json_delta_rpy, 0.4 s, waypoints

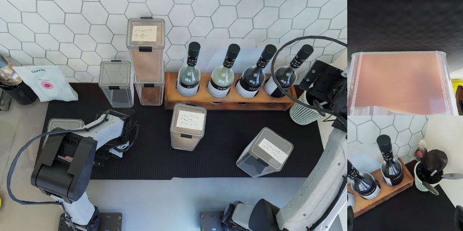R 297 -401 423, 66 -38 -64, -50 -87 0, 98. L 249 264 42, -2 73 -68, -100 -1 1, 98. Camera 5 -6 881, 41 -4 -91, -1 -100 4

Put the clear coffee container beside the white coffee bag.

{"right": {"position": {"x": 0.0, "y": 0.1, "z": 0.1}, "rotation": {"roll": 0.0, "pitch": -0.1, "yaw": 0.0}}, "left": {"position": {"x": 2.2, "y": -55.2, "z": 17.3}, "rotation": {"roll": -2.3, "pitch": -2.1, "yaw": 2.0}}}
